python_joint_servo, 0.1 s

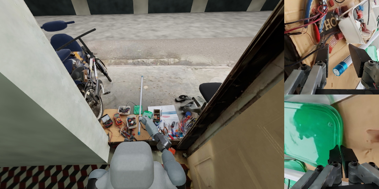R joints -13 89 -17 34 142 33 39, 722 -86 19, 48 -2 -88, -85 23 -47, 4. L joints 60 -70 17 -106 -76 -39 -62, 473 94 110, 77 15 -62, 63 -31 71, 32. Camera -76 -37 1345, 70 -1 -71, -3 -100 -1
right.servo_j([-0.231, 1.551, -0.288, 0.599, 2.483, 0.581, 0.685])
right.gripper.move(0.004)
left.servo_j([1.041, -1.228, 0.293, -1.857, -1.325, -0.683, -1.079])
left.gripper.move(0.032)

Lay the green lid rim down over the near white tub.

right.servo_j([-0.228, 1.549, -0.291, 0.599, 2.485, 0.583, 0.683])
right.gripper.move(0.000)
left.gripper.move(0.031)
